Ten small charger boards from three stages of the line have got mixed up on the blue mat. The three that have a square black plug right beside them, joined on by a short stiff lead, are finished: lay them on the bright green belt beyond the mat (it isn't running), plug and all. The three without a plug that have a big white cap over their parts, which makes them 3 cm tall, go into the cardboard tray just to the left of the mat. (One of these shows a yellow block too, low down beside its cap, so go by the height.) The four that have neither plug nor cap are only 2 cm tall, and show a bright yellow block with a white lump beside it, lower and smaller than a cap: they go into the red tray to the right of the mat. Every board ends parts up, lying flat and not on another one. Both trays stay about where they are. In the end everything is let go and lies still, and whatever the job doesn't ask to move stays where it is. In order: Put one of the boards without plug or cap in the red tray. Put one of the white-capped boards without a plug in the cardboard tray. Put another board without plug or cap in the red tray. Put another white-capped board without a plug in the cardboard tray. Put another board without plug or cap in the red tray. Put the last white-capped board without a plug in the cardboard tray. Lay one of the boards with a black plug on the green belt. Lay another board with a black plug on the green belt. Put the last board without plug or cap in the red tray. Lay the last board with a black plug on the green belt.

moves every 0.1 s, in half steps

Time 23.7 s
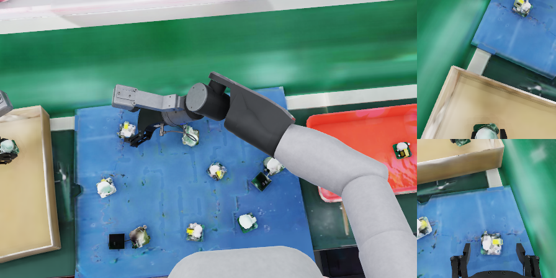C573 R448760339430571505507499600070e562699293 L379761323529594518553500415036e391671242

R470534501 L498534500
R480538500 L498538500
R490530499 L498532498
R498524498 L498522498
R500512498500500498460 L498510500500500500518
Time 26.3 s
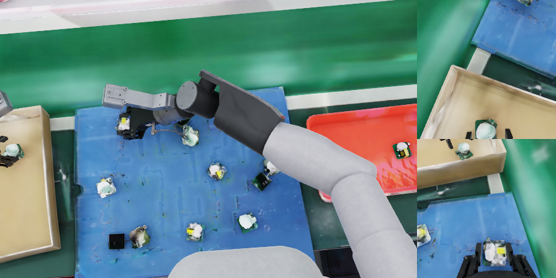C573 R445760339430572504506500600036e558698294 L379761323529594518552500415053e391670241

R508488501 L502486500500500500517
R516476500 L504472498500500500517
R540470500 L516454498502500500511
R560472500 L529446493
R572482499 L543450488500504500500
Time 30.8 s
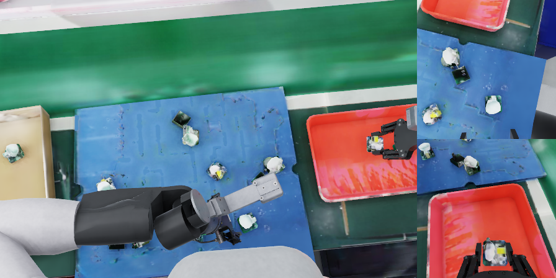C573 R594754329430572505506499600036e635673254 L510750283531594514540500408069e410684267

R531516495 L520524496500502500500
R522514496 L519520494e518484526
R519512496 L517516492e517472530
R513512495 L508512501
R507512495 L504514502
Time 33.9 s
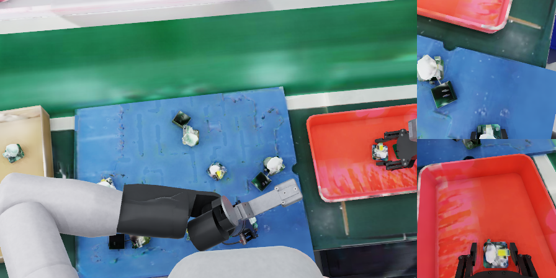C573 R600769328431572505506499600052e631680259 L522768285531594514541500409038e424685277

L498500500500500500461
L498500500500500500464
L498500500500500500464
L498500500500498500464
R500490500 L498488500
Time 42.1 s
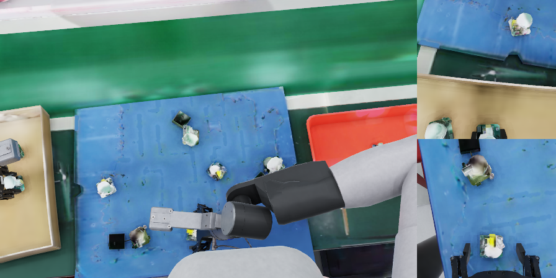C573 R490766279466594504509499600070e587685298 L383767304532594511532500405037e387662232

R500522498 L500524496
R500512498500500500460 L500510498498500502518
R500504496500500500460e495492506 L500504498498500500518
R500500498500500500460e495490506 L500500500500500500515
R502498502500500500462 L498500498
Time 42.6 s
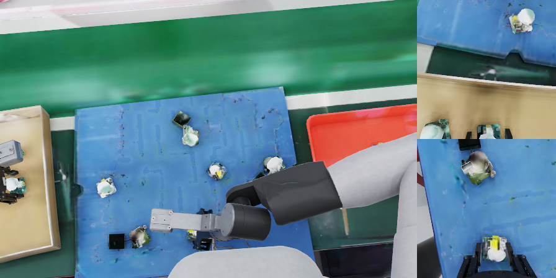C573 R490769278466594504509499600036e586685298 L383769304532594511532500405052e388663233

R500500500500500500465
R500500498500500500465
R500500500500500500465
R500488498 L500488498
R500476498 L500476500
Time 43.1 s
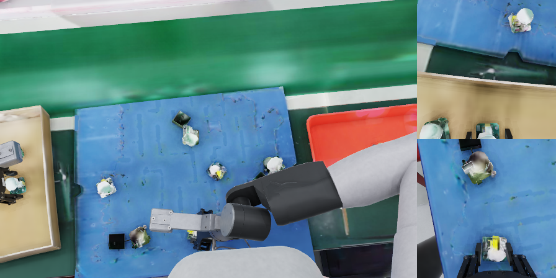C573 R490767278466594503509500600036e586684299 L383768303532594511532500405052e387662233

R500462502 L500462502
R499456506 L502456502
R499470506e499474510 L502470502
R499488506e497482508 L502488504
hold
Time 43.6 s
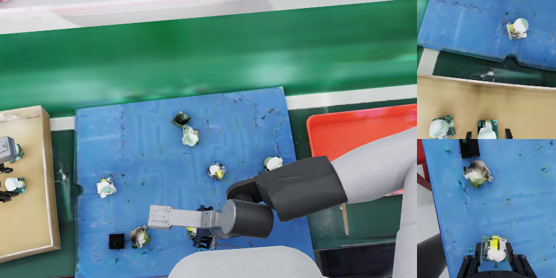C573 R490761279466594504509499600036e587680300 L383762303532594511532500405052e387661229

hold
hold
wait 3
R506488501 L502492500500500500518
R512476503 L502484500500500500518
R530468519500498500490 L506474501500500500512
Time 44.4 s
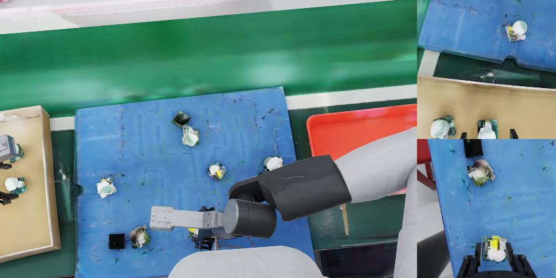C573 R492758278466594502508500600036e589677300 L383760303532594510532500405069e387660228

R547468531e553446493 L508468499
R560476540502498500490e564442486 L514466499
R564486542 L518468500
R568494541502500498490 L524470500502498500500
R569498537502498498490 L528472499
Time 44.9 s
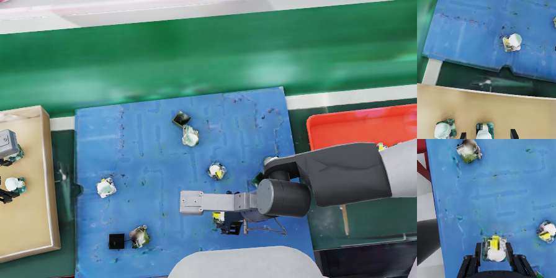C573 R506754286465594501504500600036e604667295 L388752303531594511533500406069e386659223

R569500537 L530476497500498498500
R567500537500500500490 L532480497
R567498537 L534484497500496500500
R567498537500500498490 L534488497
R567498537 L536492500
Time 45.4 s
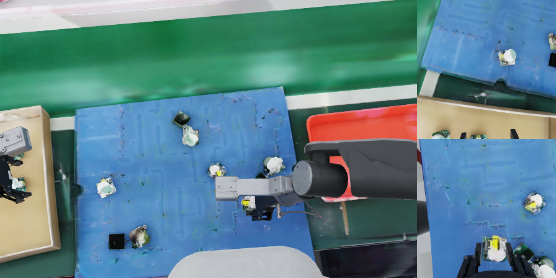C573 R522754293466594500500500600036e617659285 L396748303532594511535499406069e386659219

R567500539502500500490 L536494500502498500500
R567500539502498500490 L536498498
R567500539 L537500496502496500500
R567498539500500500490 L537500496
R567498537 L539498496500498498500
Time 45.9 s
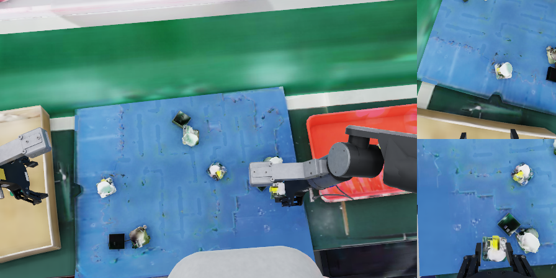C573 R538754301466594498497500600036e627655275 L405748302531594512538500407069e386659216

R567500539502500500490e531508451 L538498498
R567500537e529512453 L536500500500496500500
R565500535500500500490 L536500498
R565500537 L539500496
R567500537502500500490 L539502496502498500500
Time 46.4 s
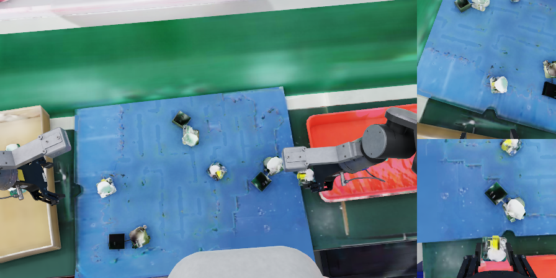C573 R554754309466594498493500600036e632656265 L414747302531594513540500408069e386659216

R567500535 L538504498500496500500
R567500535500500500490 L539508494
R567500537 L537510496500498500500
R567500537500498500490 L537512494
R567500535 L537516494500498498500
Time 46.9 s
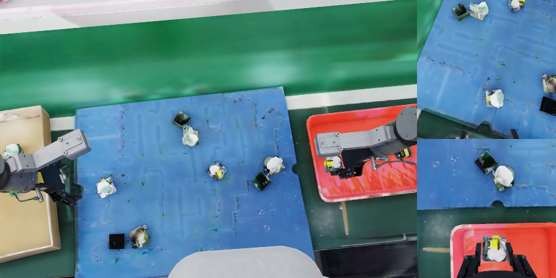C573 R570754317465594496490500600036e634657260 L423749301530594515543500410069e386659216

R567504535502500498490e505512488 L535520493
R561508530502500498490e503514492 L529522493
R540508518 L520516496498500500500
R533512513500500500490 L515516495
R531514515 L512518497
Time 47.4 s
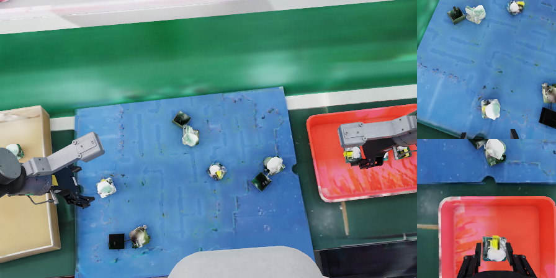C573 R581756323466594497489499599036e635658260 L428753301531594515544500410069e386659219

R529516513 L511518495
R523514508 L510514497500498500500
R520510506498498500490 L508512497
R514510505 L506510497
R510512505 L504510496
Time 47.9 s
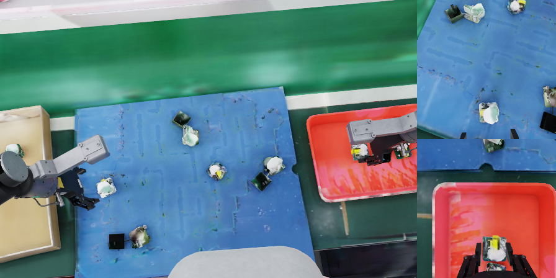C573 R586758325466594496488500599036e634658261 L430756301530594515545500411069e386659220

R506514503 L502510498
R506514503 L500510498
R506512503 L500508498
R506510503 L500506498
R502506500 L500504500
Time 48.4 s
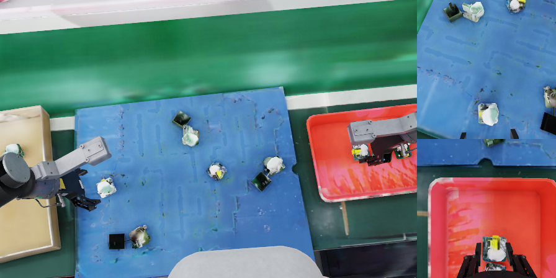C573 R587761325466594496488500599036e633659263 L430757301530594515545500411069e386659221

hold
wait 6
R502508500 L512510505
R502516500 L525518511
R500522500 L529526509
R500522500 L525530509
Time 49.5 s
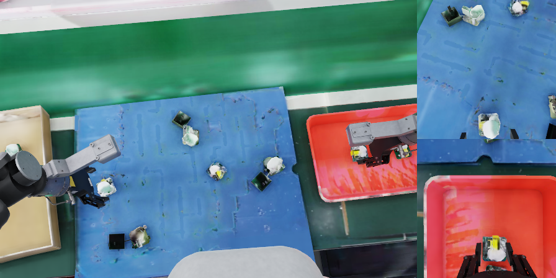C573 R587764325466594496488500599036e633659264 L435761303531594516545500411069e387660226

R500526498 L520534506
R500530498 L514536503
R500524498 L506530501
R500518498 L502522498
R500508500500500500519 L500510498498500500460
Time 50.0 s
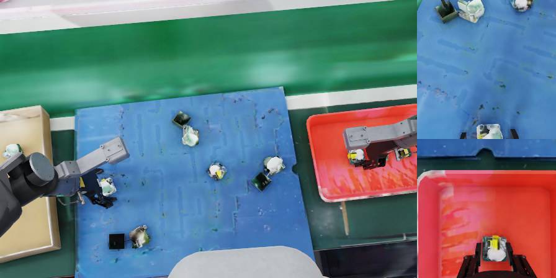C573 R587769325466594496488500599037e631660267 L437768304530594515545500411064e387662232

R500502500500500500519 L500504498498500500460
R500500502500500500516 L500500500500500500460
L500500500500500500461
L500500500500500500464
L500500500500500500464
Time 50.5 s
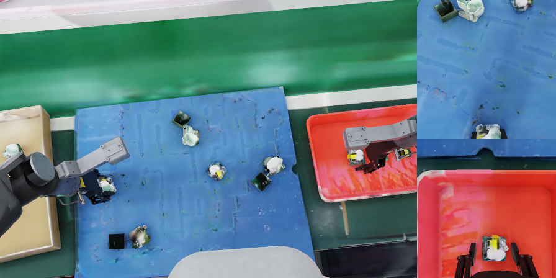C573 R587770325466594496488500599053e632660266 L437768304530594515545500411037e387662232

L500500500500500500464
R500488500 L500488500
R500476500 L500476500
R502462502 L502460502
R502454504 L502454502
R499470506 L502468502
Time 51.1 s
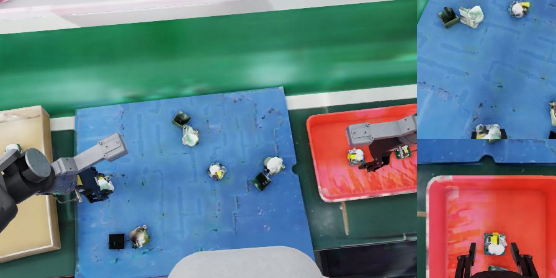C573 R587763325466594495488500599053e633659264 L437762304530594515545499411037e387660229

R499488506 L500486502
hold
hold
hold
R498488500502500500518 L498484500
R496478500502498500518 L496470498
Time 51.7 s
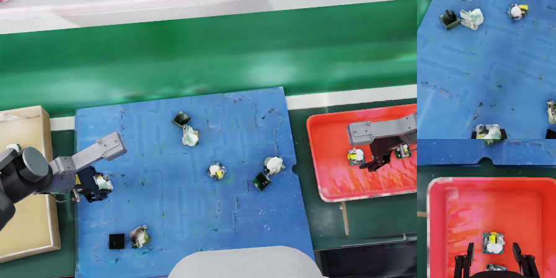C573 R587761325466594496488500599064e633659263 L437759303530594514545499411037e387660227

R480468500500496504511 L480454494
R466466499499494506500 L467444489
R454472499499490508500 L451450487
R448478497499490508500 L445460485
R446486497499488508500 L438478480
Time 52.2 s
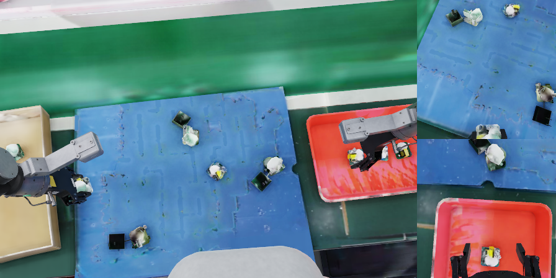C573 R577755324461592493481500598070e633658264 L427748299531594514544499410037e386659215

R444490497499488508500 L432488477
R444496495499488508500 L430496475
R444500495497488508500 L430498477
R444502495497488508500 L430498475
R444500497497488508500 L428498475
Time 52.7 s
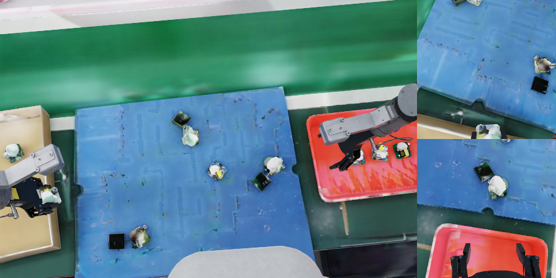C573 R564754323456589487472500596070e629658271 L410747292531594514544499410037e388660205

R444502495497488508500 L428500475
R444502495497488508500e483514526 L428502475
R444504495497488508500e481518526 L430508475
R450508493497490508500 L438514476e501486494
R466506495497494506500 L460514482e500486500
